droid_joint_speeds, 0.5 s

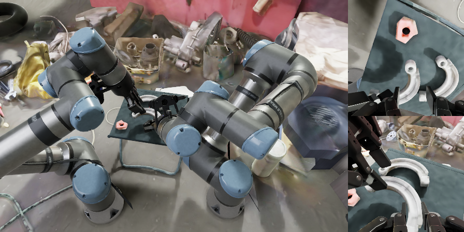R joints 45 -41 -127 -131 48 129, 186 15 298, 73 21 -65, 27 -96 0, 25. L joints -328 -138 124 -97 263 -164, 221 78 328, 9 -36 -93, 97 24 0, 45. Camera -341 -3 971, 63 -4 -78, -4 -100 2

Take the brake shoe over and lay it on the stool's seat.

[0.00, 0.00, -0.03, 0.03, 0.00, 0.00, 1.00, 0.00, 0.00, 0.00, 0.00, 0.00, 0.00, 0.48]
